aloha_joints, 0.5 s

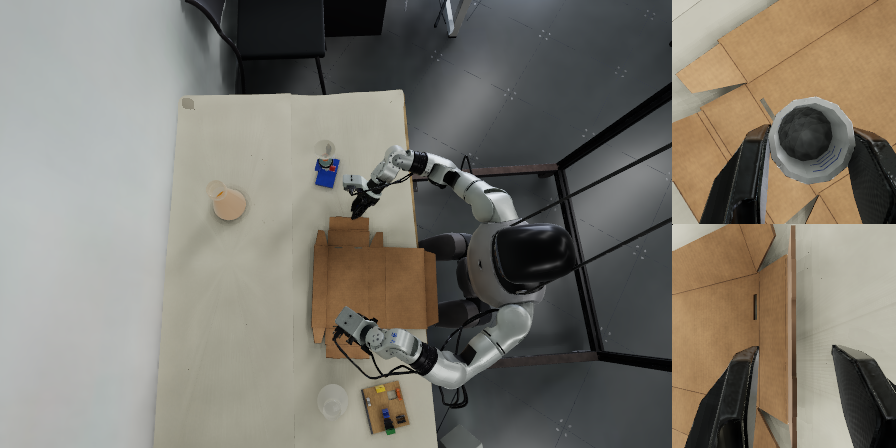R joints -34 -52 -10 20 92 78 -9, 333 -217 74, 58 45 -68, -10 -79 -61, 35. L joints -81 47 -44 15 -54 80 -18, 383 101 119, 38 -33 -86, -66 -76 1, 34. Camera 417 89 1143, -2 -25 -97, -100 10 0
[-1.422, 0.815, -0.768, 0.264, -0.938, 1.401, -0.310, 0.41, -0.595, -0.916, -0.167, 0.355, 1.613, 1.362, -0.154, 0.42]

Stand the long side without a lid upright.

[-1.502, 0.980, -0.947, 0.441, -0.832, 1.223, -0.594, 0.24, -0.691, -0.838, -0.019, 0.472, 1.447, 1.237, -0.027, 0.42]
